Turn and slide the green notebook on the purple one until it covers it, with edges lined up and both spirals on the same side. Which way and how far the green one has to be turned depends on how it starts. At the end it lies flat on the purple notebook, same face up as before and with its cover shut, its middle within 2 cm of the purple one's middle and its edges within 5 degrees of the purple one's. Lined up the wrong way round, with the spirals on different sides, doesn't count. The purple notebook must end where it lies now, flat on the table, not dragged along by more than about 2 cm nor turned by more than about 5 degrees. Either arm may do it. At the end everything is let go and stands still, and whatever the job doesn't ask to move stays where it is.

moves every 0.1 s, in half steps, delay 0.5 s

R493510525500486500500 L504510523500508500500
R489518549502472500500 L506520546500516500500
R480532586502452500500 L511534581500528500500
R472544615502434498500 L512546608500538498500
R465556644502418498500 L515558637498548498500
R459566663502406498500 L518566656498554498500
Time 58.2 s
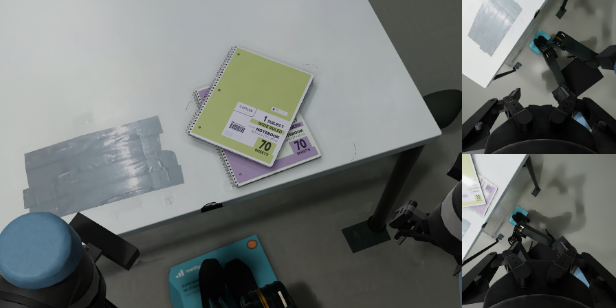C564 R574712310497600498585501447085 L451710288498600498586501449085

R457572677502398498500 L521572671498560498500
R453576687502392498500 L522578677500562498500
R452580690502390498500 L523580681500564498500
R452582692502390498500 L523584683500564498500
R452584694500388498500 L522584685500564498500
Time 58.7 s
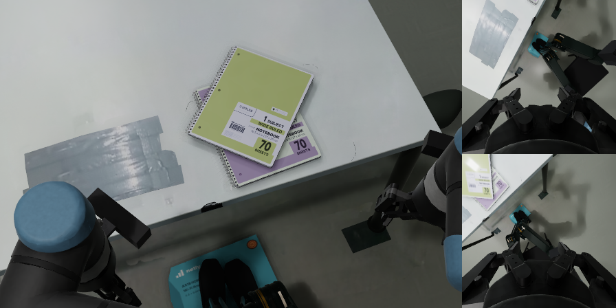C564 R571716324498600498596501471085 L453715301498600498577501436085

R452584694500388498500 L522586685498564498500
R452586694501388496500 L522588685498564498500
R452588694501388496500 L522590685498564498500
R452590694501388496500 L522592685500564500500
R452590694499388496500 L522594685500564500500
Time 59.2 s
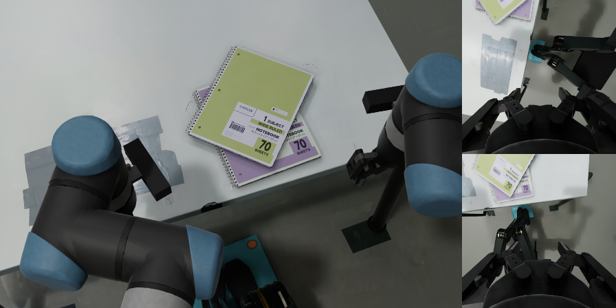C564 R565727351500600499597500525085 L457726327498600499553500415085

R452594694499388496500 L522596685500566500500
R452596694499390496500 L520598685500566498500
R452600692499390496500 L521600683500566498500
R452602692497390495500 L521604683500564498500
R453604685497392495500 L520606677500562498500
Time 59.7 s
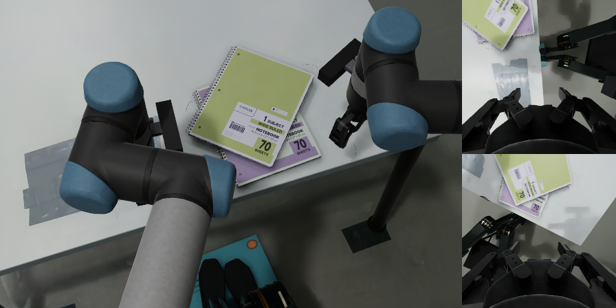C564 R558739381502600500566499575085 L460738355499600499522499402085

R455606677497396495500 L519608670500560500500
R461604655497408495500 L517604650500552500500
R465600636496420497500 L514600631498546500500
R474576595496442497500 L509576591498532500500
R483552560496464497500 L505554558498522500500
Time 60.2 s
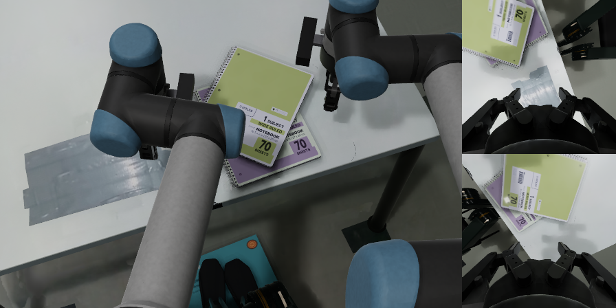C564 R551753411503600502515498599085 L464752383500600500487500401085

R490532531496480499500 L500534531498512500500
R494520513498490500500 L500520512498506500500
R497512504 L497512504
R498510500 L498510500
R498508498 L498508498
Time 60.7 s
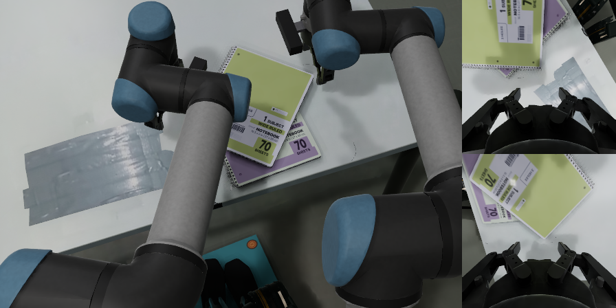C564 R546766434505600503470499595085 L467766405500600501462500407085

R498504498 L498504498
hold
hold
hold
hold
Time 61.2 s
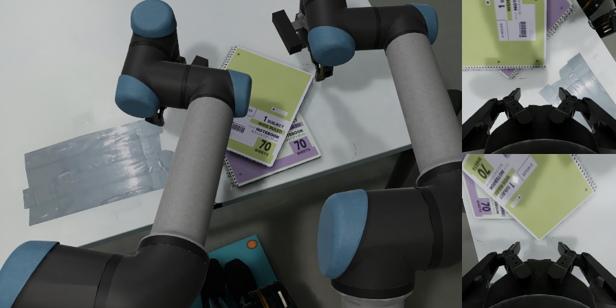C564 R545769436505600502464500593085 L467769408500600500459500409085

hold
hold
hold
hold
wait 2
R500516502 L512514502500500500460
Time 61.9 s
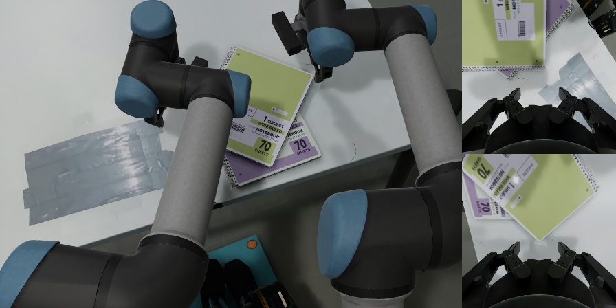C564 R545770436505600502463500593085 L467769408500600499459500409085

R500536502 L522528502500500500460
R497556504 L528546501500500500460
R498572502 L533560500
R496578501 L529566499500502500460
R496578499 L525566498500502500460
R496568499 L521558498500502500460
R496558497 L517550497500502500460
R496544497 L513538498500502500460
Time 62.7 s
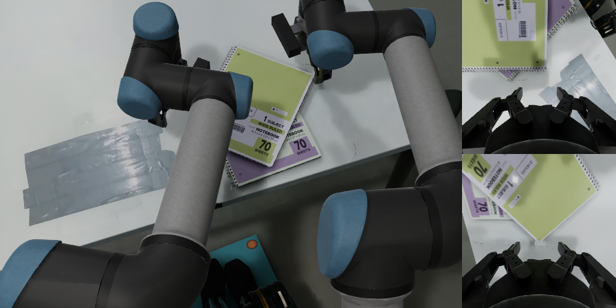C564 R545772436505600502464499593085 L468771408500600500459500409069

R498532498 L509528498500500500471
R498522498 L506520499500500500486
R498518498 L506514499498500502494
R498514498 L506512499
R498510498 L506510499
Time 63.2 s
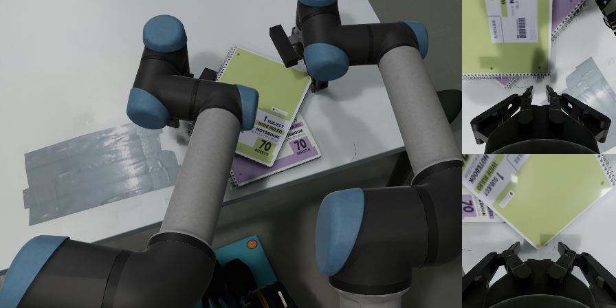C564 R544781437505600503464499593085 L471779408500600500459500409022

R500504498 L504508501
L504504501
hold
R500496500
R500496502
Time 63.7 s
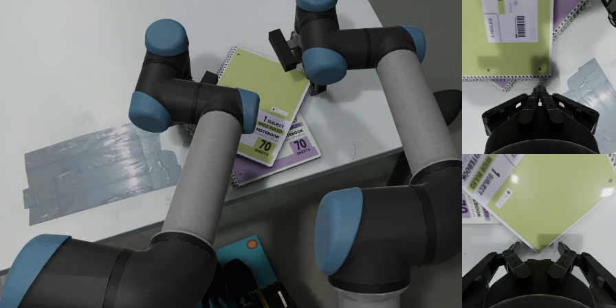C564 R544784436505600502464500593085 L472781408500600500459500409001

R500496502
R500496502
R500496502
R500496502
hold
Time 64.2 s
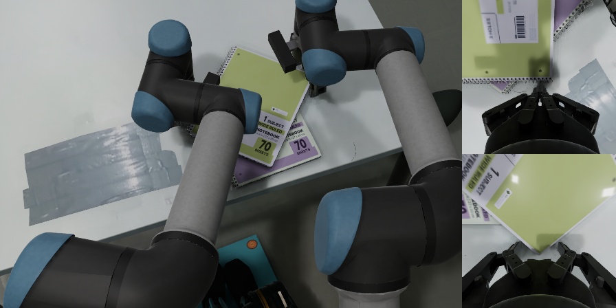C564 R544785436505600502464500593085 L472782408500600499459499409001

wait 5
R494500497 L505494497
R487498494 L511492494
R483500495500498498500 L517490487500496500499
R478504498500494498500 L520492481498494500499
R479502506501486496500 L521494473496486499499
R479502514501480494500 L520496467494480499499
R478502522503472494500 L522496459490474500499
R477502526503468493500 L525498454488468500499
R474502528503466493500 L528498448486466499499
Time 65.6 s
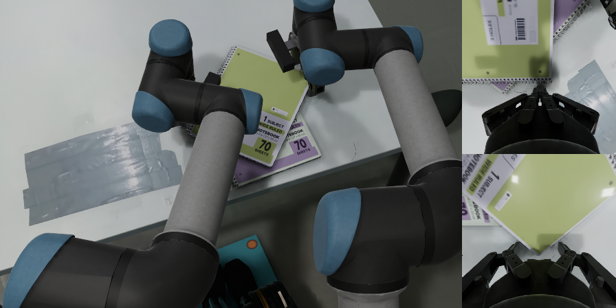C564 R542785436505600502463500593085 L473782407500600499459499409001

R473502527503464493500 L530498447486464499499
R471502525503464494500 L533498445486464499499
R469502523503462494500 L533498443486464497499
R470502521503462494500 L535498441486464497499
R468502517505462495500 L537498442486464497499
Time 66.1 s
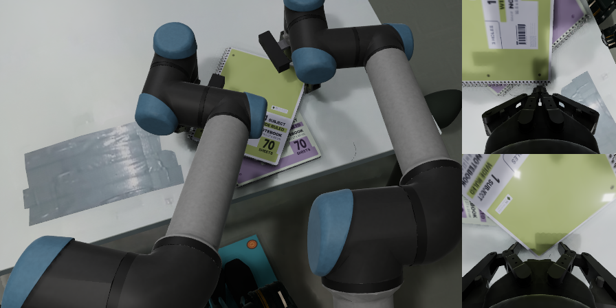C564 R539785438507600504454500589085 L475781402500600496469496405001

R469502515505462495500 L540498440486464497499
R468502510505462495500 L542498441487464495499
R466500506505464497500 L544498439487464495499
R467498504505464497500 L544498439487464495499
R465498500503464496500 L546498437487464495499
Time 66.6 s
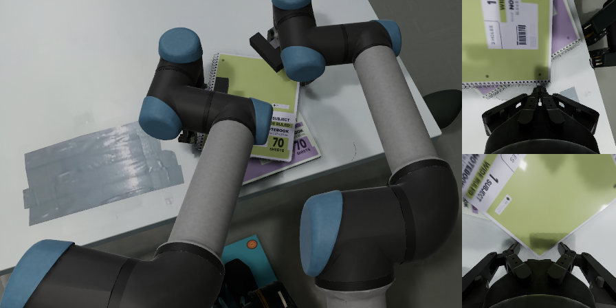C564 R535784442509599507438500578085 L479780395502599489488490401001

R466498496503464496500 L548498438487464494499
R465498493502464498500 L550498438487464494499
R465498489502464498500 L550498438487464494499
R468496488502466500500 L549498444489468494499
R468496488502468500500 L546500450489470494499
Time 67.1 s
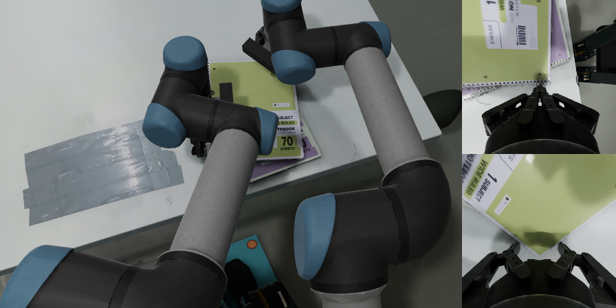C564 R531784444510599512424500565085 L485780386507598484507483402001

R474498489502474500500 L538502458491476494499
R478500490502478500500 L533504465493480495499
R483498491500486500500 L525504476494486497499
R489498494500490500500 L517504485498492498499
R493498495 L512502490
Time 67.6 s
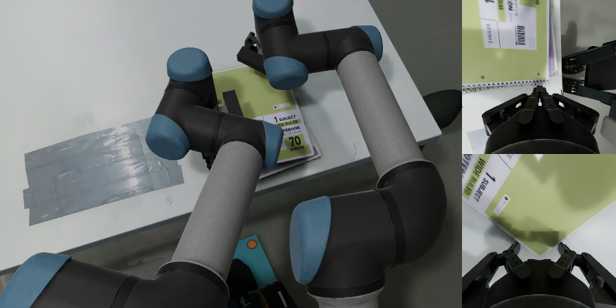C564 R526785443509599514413500550085 L492780377513597479524476406001

R494498497 L509502496
R496496497 L507500497
R496496497 L505500497
R496496497 L504500499
R498498498
